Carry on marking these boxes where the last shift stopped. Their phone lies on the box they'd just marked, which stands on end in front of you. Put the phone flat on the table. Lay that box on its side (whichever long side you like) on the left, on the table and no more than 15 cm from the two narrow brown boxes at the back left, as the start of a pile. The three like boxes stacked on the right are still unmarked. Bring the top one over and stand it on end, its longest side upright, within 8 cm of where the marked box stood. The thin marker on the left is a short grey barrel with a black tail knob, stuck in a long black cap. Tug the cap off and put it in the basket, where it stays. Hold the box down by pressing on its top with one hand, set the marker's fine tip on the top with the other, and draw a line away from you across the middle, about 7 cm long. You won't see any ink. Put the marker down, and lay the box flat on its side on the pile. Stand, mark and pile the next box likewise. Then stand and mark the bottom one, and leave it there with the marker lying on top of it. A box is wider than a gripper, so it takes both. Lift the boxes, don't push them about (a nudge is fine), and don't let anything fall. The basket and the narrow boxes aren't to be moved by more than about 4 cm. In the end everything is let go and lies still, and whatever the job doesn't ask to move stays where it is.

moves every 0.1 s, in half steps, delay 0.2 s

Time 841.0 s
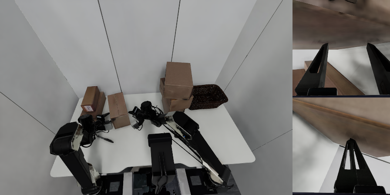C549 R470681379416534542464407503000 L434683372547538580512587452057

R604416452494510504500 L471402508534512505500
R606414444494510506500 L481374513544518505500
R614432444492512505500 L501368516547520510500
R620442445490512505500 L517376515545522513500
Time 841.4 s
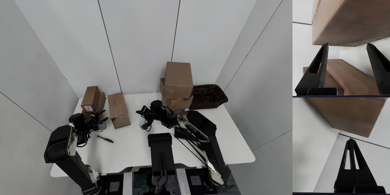C549 R489667370418534545467406509000 L430665372556521580507595471057

R626450451490514505500 L549398520541524513500
R632452458492514505500 L572414525537524513500
R635456466492514505500 L600436528529524508500
R638460474489514507500 L612448530526522506500
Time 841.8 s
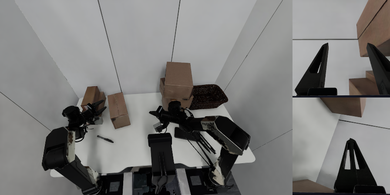C549 R510657361419533549471406516000 L439647375566506575497600495057

R638456484491516509500 L622462531522522504500
R639452492493518510500 L624466529522522502500
R637442496493518512500 L624470529522520500500
R634434502493520514500 L624472529522520498500
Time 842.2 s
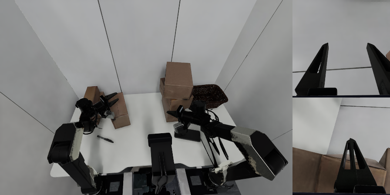C549 R538647356421532553479406526000 L465636381578494563495599515057

R625424521497524514500 L624472529522520498500
R616424537495524514500 L624472531524520500500
R599428568493522514500 L626472533526520500500
R589436595491522513500 L626472535526518498500
